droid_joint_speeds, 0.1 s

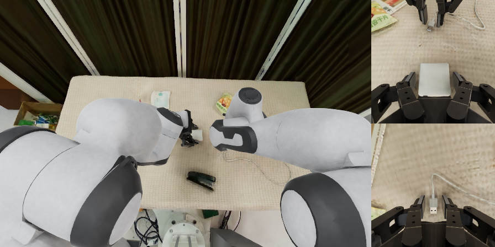R joints 4 26 5 -131 -5 157 67, 517 -157 21, -1 1 -100, -99 15 1, 28. L joints -19 29 -3 -127 -86 147 96, 494 -14 25, 8 -63 -77, -99 -13 0, 60. Camera 199 7 867, 38 3 -92, 9 -100 0

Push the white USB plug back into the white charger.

[0.00, -0.01, 0.00, -0.01, 0.01, 0.01, 0.00, 0.71, 0.00, 0.00, 0.00, 0.00, 0.00, 0.00, 0.00, 0.35]
